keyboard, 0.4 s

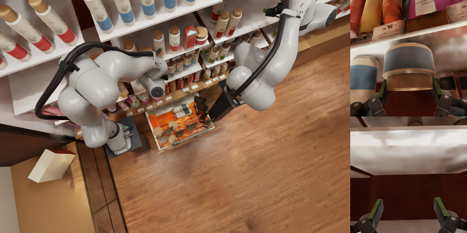R 549 727 838, -33 53 78, -92 1 -39, 91. L -132 1055 583, -8 72 69, -99 0 -13, 76. Camera 1120, 0 97 25, 100 1 0

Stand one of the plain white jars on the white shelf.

L> z15
